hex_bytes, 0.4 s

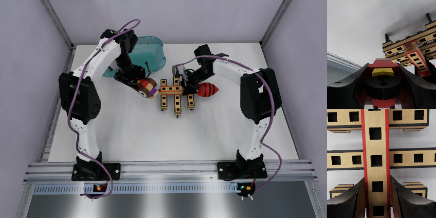R 89 795 530, -69 72 -2, -2 0 100, 31. L -108 714 499, 16 99 -5, 54 -5 84, 44. Camera 872, -1 88 48, 100 1 0

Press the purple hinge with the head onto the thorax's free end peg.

800800800800800800CC79FD8528EA8115F3572A7F
